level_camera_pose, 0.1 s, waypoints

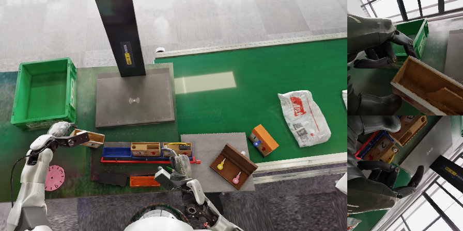R -53 1004 275, -81 46 36, 13 -46 88, 62, tips 23 104 124, 22 176 123, 2 108 56, -15 114 66, -36 110 60. L -466 1089 420, 22 97 5, -6 6 -100, 39, tips 21 -109 126, 23 -159 127, 2 -109 60, -15 -115 69, -37 -114 64. Camera 1300, -1 90 43, 100 1 0
R487751319419546536513454588062t500500500i500500500m500500500r500500500l500500500 L384772355522597505494506400039t500500500i500500500m500500500r500500500l500500500

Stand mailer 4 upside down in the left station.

R487751319419547536512454588066t500501499i500499500 L389774354532595504494506400000
